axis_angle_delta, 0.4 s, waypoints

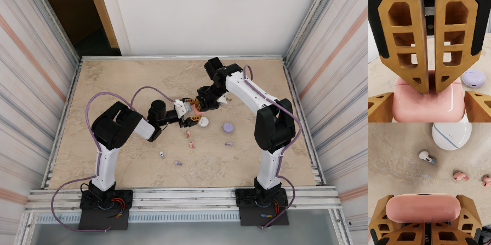R 347 -64 132, -2 47 -88, -93 -32 -15, 3. L 353 -57 105, 34 -94 -9, -93 -32 -18, 60. Camera -174 0 939, 49 0 -87, -1 -100 0

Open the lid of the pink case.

right position: 0.6 -1.0 -0.1; rotation: -0.44 -0.21 -0.87 2.6; gripper: 0.3
left position: 0.1 0.0 0.0; rotation: -0.98 0.19 -0.06 0.2; gripper: 1.9
